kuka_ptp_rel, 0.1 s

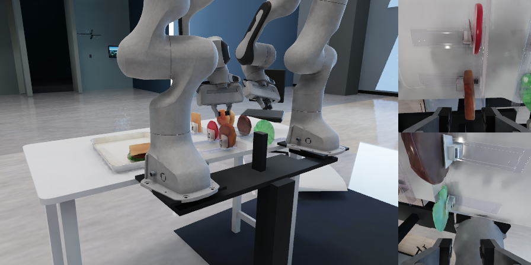R joints 5 -14 -5 -169 10 115 34, 175 -272 141, -63 16 -76, 1 -98 -21, 29. L joints -24 0 -35 -154 -21 142 8, 176 -28 137, -28 2 -96, -7 -100 0, 33. Camera -683 689 349, 79 -56 -25, -58 -82 0

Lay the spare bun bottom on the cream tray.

R: GRIP(30.2)
L: PTP_REL {A1 -0.01, A2 0.16, A3 -0.03, A4 -0.04, A5 0.05, A6 0.19, A7 -0.06}
L: GRIP(34.7)
